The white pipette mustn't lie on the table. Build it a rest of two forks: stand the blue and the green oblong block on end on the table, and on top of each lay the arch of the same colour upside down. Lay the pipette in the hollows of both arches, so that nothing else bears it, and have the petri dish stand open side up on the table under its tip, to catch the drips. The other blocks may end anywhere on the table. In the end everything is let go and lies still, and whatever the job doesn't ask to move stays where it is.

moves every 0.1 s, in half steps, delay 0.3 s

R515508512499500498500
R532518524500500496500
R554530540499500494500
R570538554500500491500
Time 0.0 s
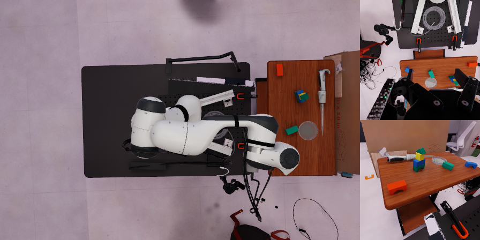C594 R575902194496600501505499600087e461843218

R578544561500500491500
R581544562502502490500
R580544561502502490500
R579542559502502490500
R561530545503502492500
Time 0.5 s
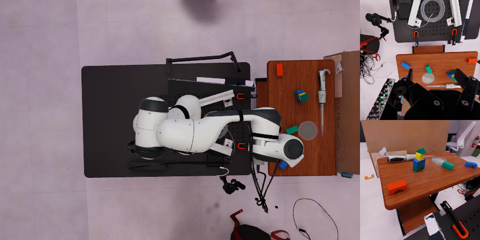C594 R585908201500600499503501600087e465841218

R562530547503502492500
R565532550503502492500
R574536557502502490500
R559530546504502494500
R563530549504502494500
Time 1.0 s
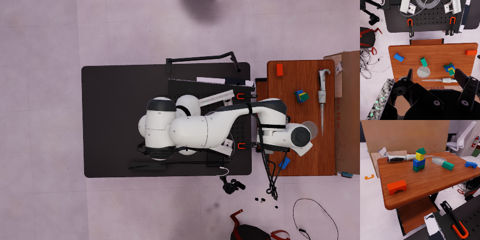C594 R597915210505600499503501600087e474838218

R568530551503504492500
R578532557502504490500
R565524548503502492500
R567526549504502494500
R573526551503502492500
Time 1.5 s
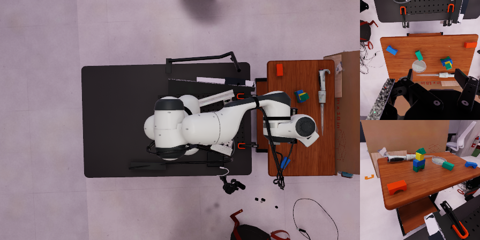C594 R607921218510599499502501600087e482836218

R582530557504502491500
R567524549504502494500
R566526547504502494500
R566524543504502494500
R564522542503502492500
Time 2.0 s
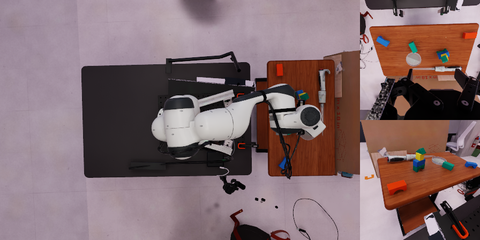C594 R617927227515599499502501600087e491835219

R557520538502502495500
R550516533
R545510527500502496500
R539506520
R536504518
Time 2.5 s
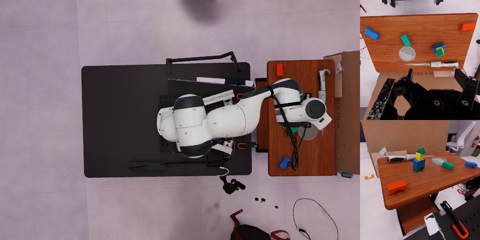C594 R626932234519598500502500600087e501835220

R532504515
R531504513497502495500
R531504513497502495500
R529504512
R524502508
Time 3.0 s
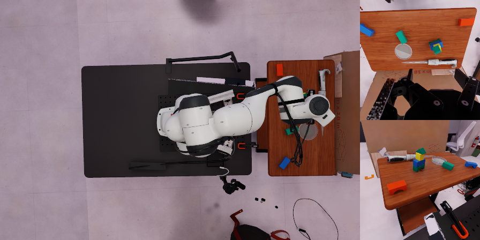C594 R630934237520598501502499600087e506836221

R521498505
R517496503
R514496502
R514496502
R514496502
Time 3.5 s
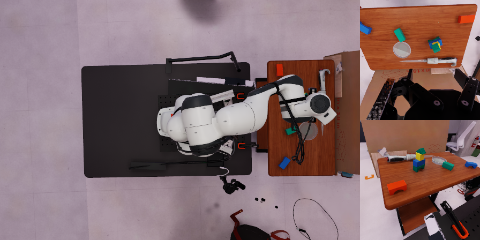C594 R633936239520598501502499600087e508836221

R513498503
R508498503
R505500502
hold
hold
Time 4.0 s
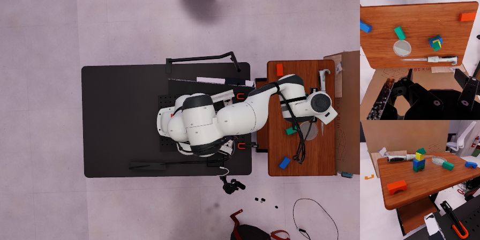C594 R634935239522598500503500600087e509836221

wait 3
R500518504499492503500
R503536510500486504500
R509562518498474510500
R512582523500466513500
R514580524500468513500
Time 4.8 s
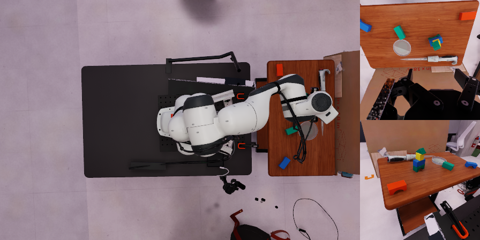C594 R635936239521598499502500600087e510836221

R520584526501468515466
R522584529501466515466
R521576528501466515470
R521572528500468513480
R519564524500470513491
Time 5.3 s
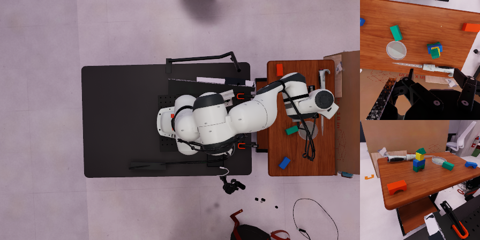C594 R635950243514599500485502599079e520839222

R515554521501474511500
R513546516500478509500
R510534511499482507500
R508526507498484505500
R507520505498486505500
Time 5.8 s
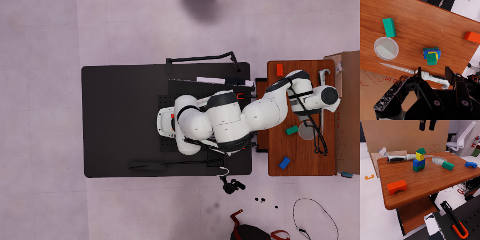C594 R638963247506600501469501595053e532844223

R504516504498486505500
R503516505498486505500
R502516504498488505500
R502516504499488507500
R501512502500490504500
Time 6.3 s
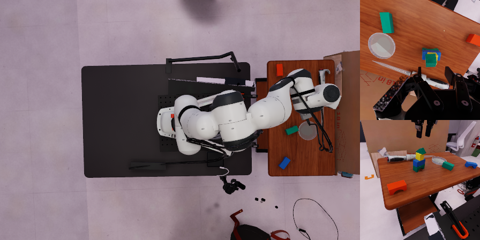C594 R639968249503600500462501593053e537846224

R500506500500492504500
R497500499500494504500
R496496497499494503500
R496496497499494503500
R496496497499494503500
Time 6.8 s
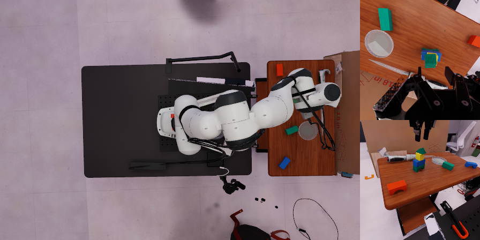C594 R640971250502600500459501591053e539848225

R495496498
R495496498
R496498497
R497498499
hold
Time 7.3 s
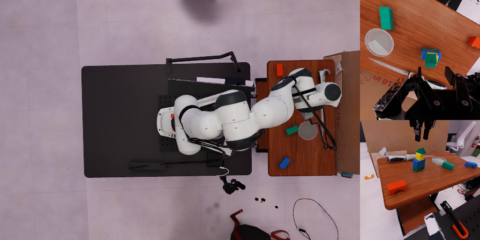C594 R640971250501600500457501590053e539848225

hold
R497516499
R497532499501502502500
R499552498
R500570500
R504566500
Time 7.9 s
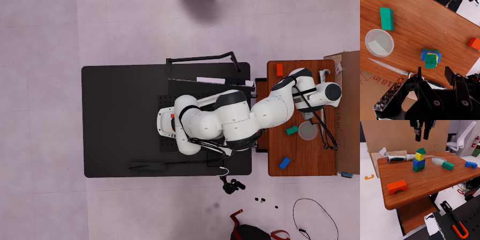C594 R640971250501600500456501590053e540848225

R509556500
R511536499
R511518499499502494500
R511508499499502494488
R511504499499502494488
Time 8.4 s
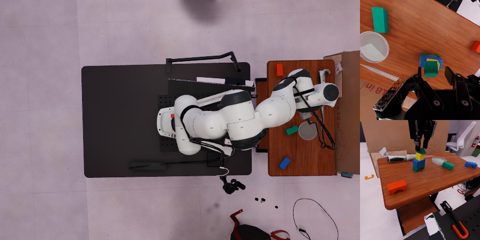C594 R638981250497600500456499590053e544851225

R511504499499502494492
R511504499499502494500
R506506499
R503506501
R500506500
